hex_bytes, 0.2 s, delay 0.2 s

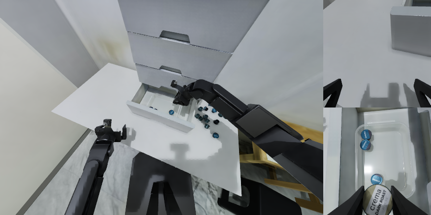R 97 444 320, -49 84 22, 39 -1 92, 35. L -252 513 178, -9 54 84, 99 15 1, 99. Base. Camera 655, 2 86 51, 100 -3 0

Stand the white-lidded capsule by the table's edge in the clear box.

9AC861A356F694985FB00800800800800800800021800800800
